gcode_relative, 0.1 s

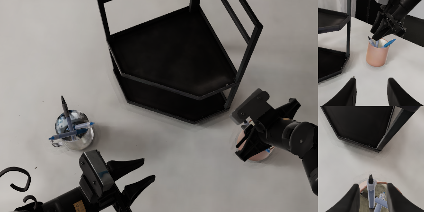R 330 -198 137, 43 29 -86, 75 -64 16, 32. L 182 20 192, 58 -78 -25, -77 -62 13, 37. Camera 3 -32 980, 38 5 -92, 12 -99 0

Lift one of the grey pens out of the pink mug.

T1 G91 G1 X0.7 Y0.3 Z-2.1 A0.0 B-0.1 C0.0 S30.9
T2 G91 G1 X0.0 Y0.0 Z0.0 A0.0 B0.0 C0.0 S36.1
